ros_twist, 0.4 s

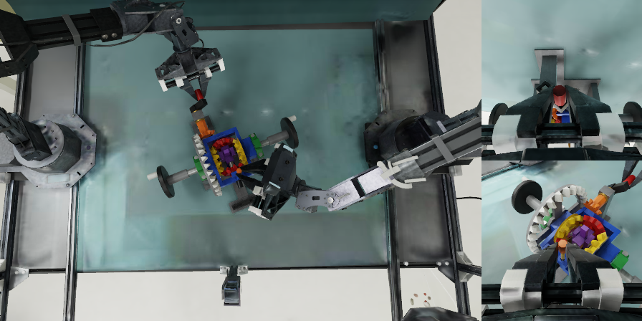R -85 -27 169, 30 78 -55, 91 -40 -7, 10. L 122 80 111, -40 -14 -90, 36 -93 -1, 13. Camera -161 -10 797, 16 -2 -99, -2 -100 2

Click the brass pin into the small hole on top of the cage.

right_twist: {linear: {x: -0.002, y: 0.000, z: 0.006}, angular: {x: 0.01, y: 0.00, z: 0.02}}
right_gripper: {position: 0.000}
left_twist: {linear: {x: 0.000, y: 0.000, z: 0.000}, angular: {x: 0.00, y: 0.00, z: 0.00}}
left_gripper: {position: 0.009}
